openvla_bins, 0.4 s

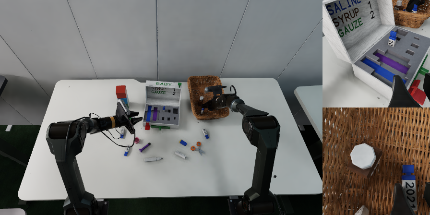R 284 -13 1111, -8 9 99, 99 -14 10, 29. L -114 44 985, 78 -15 61, 51 72 -47, 29. Camera 963, 1 -55 -84

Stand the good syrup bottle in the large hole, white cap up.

128 127 124 128 128 128 75 128 128 128 128 128 128 121
